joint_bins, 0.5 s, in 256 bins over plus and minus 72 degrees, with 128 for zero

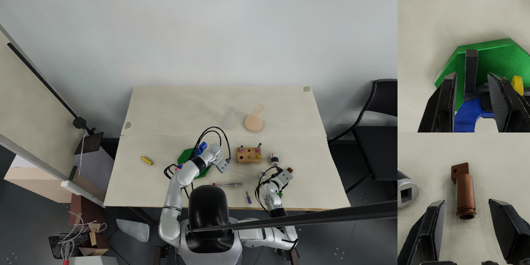R joints 0 -54 4 -12 82 6 -63, 264 -378 39, 53 -69 -50, -82 -56 -9, 42. L joints -105 8 -95 50 -9 5 -76, 341 -24 70, 9 14 -99, -72 70 3, 29. Camera -96 17 1053, 53 1 -85, -3 -100 -3

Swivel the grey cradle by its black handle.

128 128 128 128 128 128 128 129 128 129 127 126 127 129 129 86
